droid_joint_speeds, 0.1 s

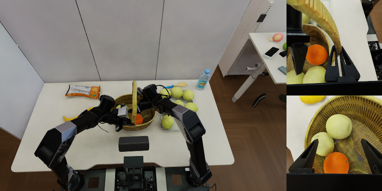R joints 32 121 -86 11 32 4, 362 14 98, 22 77 -60, 74 -53 -41, 93. L joints -36 102 -66 11 -46 35, 235 10 152, -2 -86 -50, -100 3 0, 8. Camera -137 -23 941, 57 -3 -82, -4 -100 1

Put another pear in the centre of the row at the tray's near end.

[0.16, 0.31, -0.13, -0.26, -0.11, 0.14, 0.03, 0.00, 0.00, 0.00, 0.00, 0.00, 0.00, 1.00]
